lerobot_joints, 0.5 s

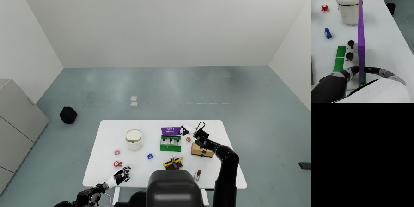R joints 99 -21 -50 61 -5 -5 11, 571 -150 90, 10 80 -59, 99 -12 0, 6, tips -24 140 198, -32 166 213, -39 127 163, -60 130 156, -81 134 150. L joints -3 60 -28 -91 6 -32 -26, 289 221 101, 29 -79 54, 73 -18 -66, 18, tips 29 117 189, 30 173 199, 37 127 148, 58 132 141, 79 136 135. Camera -72 22 1126, 69 1 -73, -2 -100 -3
{"right_j1.pos": 98.8, "right_j2.pos": -20.7, "right_j3.pos": -50.3, "right_j4.pos": 61.3, "right_j5.pos": -4.5, "right_j6.pos": -4.5, "right_j7.pos": 11.5, "right_grip.pos": 7, "right_thumb_x.pos": -24.5, "right_thumb_y.pos": 140.2, "right_thumb_z.pos": 197.8, "right_index_x.pos": -32.4, "right_index_y.pos": 166.3, "right_index_z.pos": 212.8, "right_middle_x.pos": -38.9, "right_middle_y.pos": 127.5, "right_middle_z.pos": 163.0, "right_ring_x.pos": -60.2, "right_ring_y.pos": 130.2, "right_ring_z.pos": 156.0, "right_little_x.pos": -81.5, "right_little_y.pos": 133.7, "right_little_z.pos": 150.1, "left_j1.pos": -2.9, "left_j2.pos": 60.3, "left_j3.pos": -27.7, "left_j4.pos": -91.1, "left_j5.pos": 6.1, "left_j6.pos": -31.6, "left_j7.pos": -26.4, "left_grip.pos": 20, "left_thumb_x.pos": 28.5, "left_thumb_y.pos": 117.3, "left_thumb_z.pos": 188.9, "left_index_x.pos": 30.4, "left_index_y.pos": 172.7, "left_index_z.pos": 199.4, "left_middle_x.pos": 36.9, "left_middle_y.pos": 126.9, "left_middle_z.pos": 148.1, "left_ring_x.pos": 58.4, "left_ring_y.pos": 131.9, "left_ring_z.pos": 141.4, "left_little_x.pos": 79.5, "left_little_y.pos": 135.9, "left_little_z.pos": 134.8}

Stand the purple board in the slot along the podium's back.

{"right_j1.pos": 97.6, "right_j2.pos": -20.2, "right_j3.pos": -50.2, "right_j4.pos": 60.3, "right_j5.pos": -4.5, "right_j6.pos": -4.9, "right_j7.pos": 12.0, "right_grip.pos": 0, "right_thumb_x.pos": -24.5, "right_thumb_y.pos": 139.9, "right_thumb_z.pos": 198.0, "right_index_x.pos": -32.4, "right_index_y.pos": 166.6, "right_index_z.pos": 212.9, "right_middle_x.pos": -38.9, "right_middle_y.pos": 127.5, "right_middle_z.pos": 163.0, "right_ring_x.pos": -60.2, "right_ring_y.pos": 130.2, "right_ring_z.pos": 156.0, "right_little_x.pos": -81.5, "right_little_y.pos": 133.7, "right_little_z.pos": 150.0, "left_j1.pos": -2.9, "left_j2.pos": 60.3, "left_j3.pos": -27.7, "left_j4.pos": -91.1, "left_j5.pos": 6.1, "left_j6.pos": -31.6, "left_j7.pos": -26.4, "left_grip.pos": 25, "left_thumb_x.pos": 28.6, "left_thumb_y.pos": 117.8, "left_thumb_z.pos": 188.8, "left_index_x.pos": 30.4, "left_index_y.pos": 172.6, "left_index_z.pos": 199.4, "left_middle_x.pos": 36.9, "left_middle_y.pos": 126.9, "left_middle_z.pos": 148.1, "left_ring_x.pos": 58.4, "left_ring_y.pos": 131.9, "left_ring_z.pos": 141.4, "left_little_x.pos": 79.5, "left_little_y.pos": 135.9, "left_little_z.pos": 134.8}
